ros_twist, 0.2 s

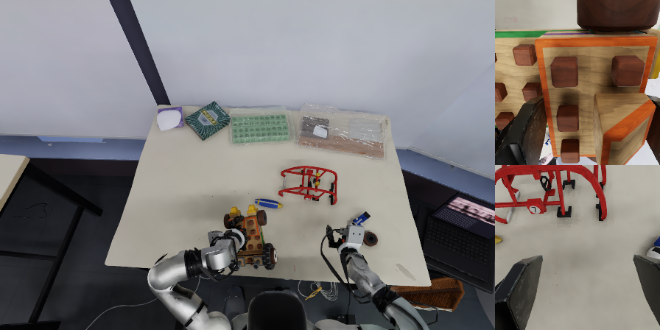R 319 -245 123, 85 4 -53, -5 -99 -15, 71. L 297 85 171, 60 -24 -76, 80 24 55, 63. Camera 71 60 1021, 48 2 -88, 4 -100 0

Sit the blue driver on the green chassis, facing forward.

right_twist: {linear: {x: 0.075, y: -0.146, z: -0.032}, angular: {x: -0.15, y: 0.12, z: -1.09}}
right_gripper: {position: 0.071}
left_twist: {linear: {x: 0.000, y: 0.000, z: 0.000}, angular: {x: 0.00, y: 0.00, z: 0.00}}
left_gripper: {position: 0.050}
